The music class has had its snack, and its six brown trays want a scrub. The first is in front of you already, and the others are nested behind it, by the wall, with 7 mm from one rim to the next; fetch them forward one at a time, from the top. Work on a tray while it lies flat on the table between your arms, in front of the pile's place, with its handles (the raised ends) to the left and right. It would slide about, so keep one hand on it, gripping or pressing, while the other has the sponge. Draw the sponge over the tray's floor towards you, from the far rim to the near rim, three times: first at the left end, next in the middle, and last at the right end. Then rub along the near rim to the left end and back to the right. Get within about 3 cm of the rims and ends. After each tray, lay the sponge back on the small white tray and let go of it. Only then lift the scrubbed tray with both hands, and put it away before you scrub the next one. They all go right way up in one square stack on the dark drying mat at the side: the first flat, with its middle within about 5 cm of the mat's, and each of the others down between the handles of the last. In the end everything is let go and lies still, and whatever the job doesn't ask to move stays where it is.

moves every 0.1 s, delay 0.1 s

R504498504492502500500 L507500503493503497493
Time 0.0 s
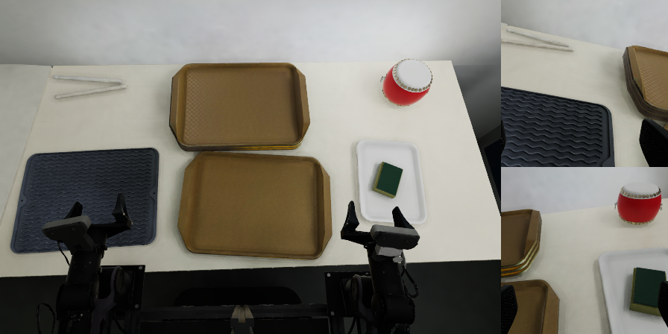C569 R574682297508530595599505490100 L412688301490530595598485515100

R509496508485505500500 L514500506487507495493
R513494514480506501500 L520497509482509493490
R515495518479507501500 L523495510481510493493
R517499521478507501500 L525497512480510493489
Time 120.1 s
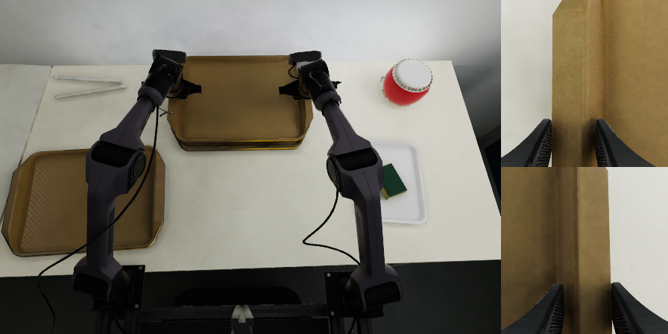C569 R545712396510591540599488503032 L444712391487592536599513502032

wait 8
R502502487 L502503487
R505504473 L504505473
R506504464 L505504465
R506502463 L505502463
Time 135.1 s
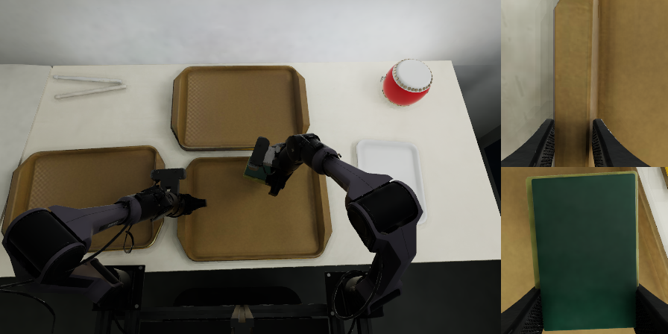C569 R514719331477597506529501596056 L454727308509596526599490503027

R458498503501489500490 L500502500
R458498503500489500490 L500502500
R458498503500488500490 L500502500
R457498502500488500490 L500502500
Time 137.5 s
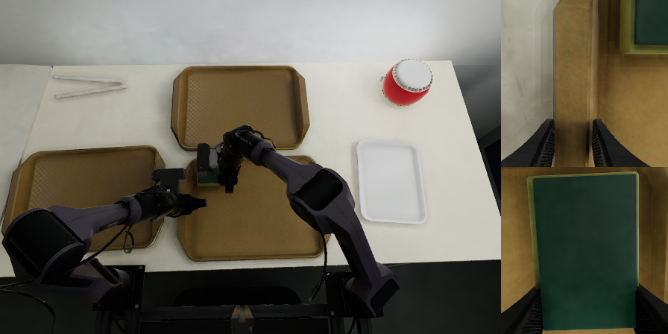C569 R482728333477597497497503600056 L454727308509596526599490503027

R497496502 L500502499
R498497501 L499502499
R498497501 L499502500
R499498500 L500502500
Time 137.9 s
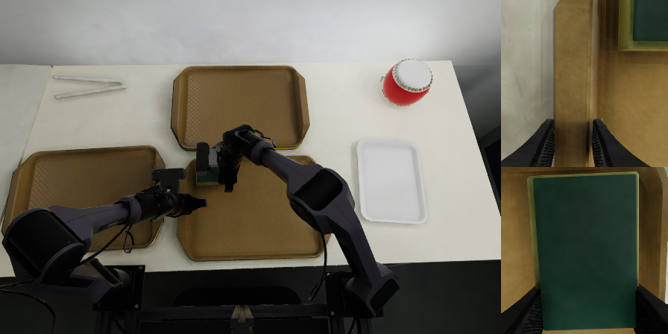C569 R481727334477597498497502600056 L454727308509596526599490503027

R499498500 L500502499
L500502499
L500502499
R499508501 L500502499
R499518502500501500490 L499502500
R500517487 L499502500
R503514470 L500502499
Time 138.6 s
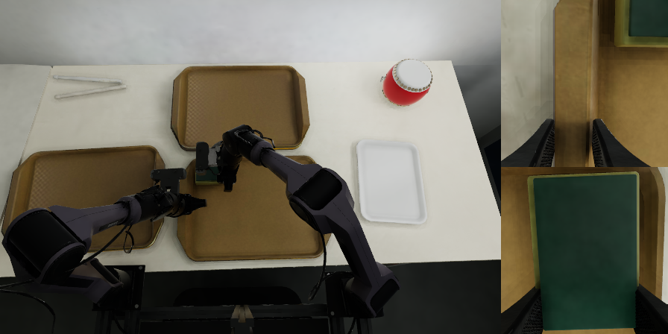C569 R481729334476597499497500600056 L454727308509596526599490503027

R504509460 L500502499
R504506455 L500502499
R505507452497501499490 L500502499
R506507455498502499490 L500502499
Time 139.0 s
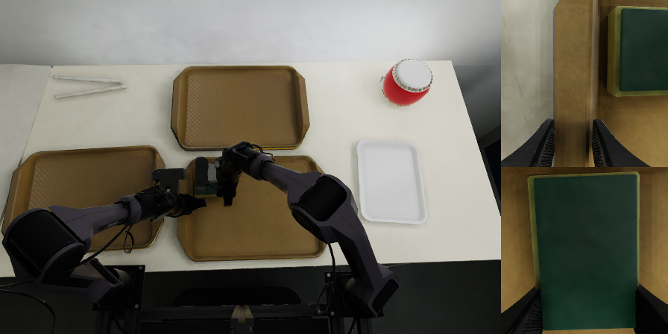C569 R480730321475597500496499600056 L454727308509596526599490503027

R507507455498502498490 L499502500
R508507454498502498490 L499502500
R508507456497501498490 L500502499
R508507455497501498490 L500502499
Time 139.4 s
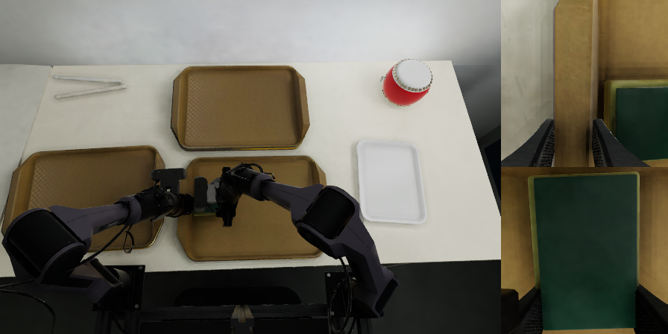C569 R481730308475597500496499600056 L454727308509596526599490503027

R508507454498502498490 L500502499
R508506455498502498490 L500502499
R509506455498502498490 L500502499
R510507455498501498490 L499502499
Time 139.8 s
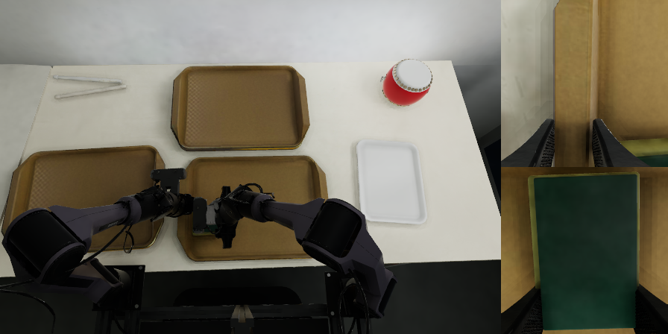C569 R481730294475597499497500600056 L454727308509596526599490503027

R510507457 L499502500
R509501471 L500502500
R508495485499501497490 L500502499
R515493507 L500502499
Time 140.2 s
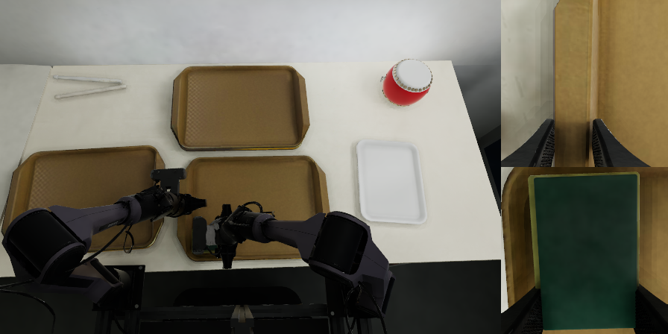C569 R481729284474597499498501600056 L454727308509596526599490503027

R521493522 L500502499
R524495530 L500502499
R526498535 L500502500
R526499535 L499502500
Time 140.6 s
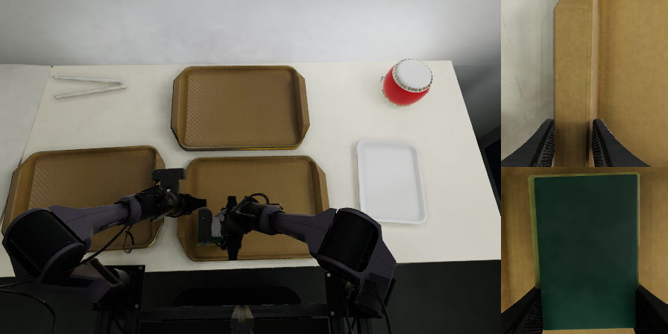C569 R486726292475597499497500600056 L454727308509596526599490503027

R524500533 L499502499
R523500534 L500502499
R522500535 L500502499
R521501533 L500502499
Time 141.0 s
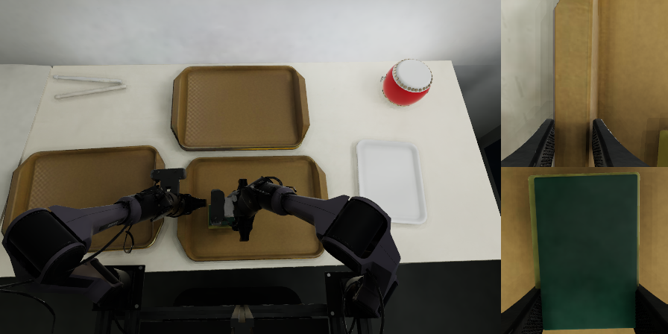C569 R493725304475597500497499600056 L454727308509596526599490503027

R522504533 L500502499
R523507533 L499502499
R523507531 L499502499
R523508532 L499502499
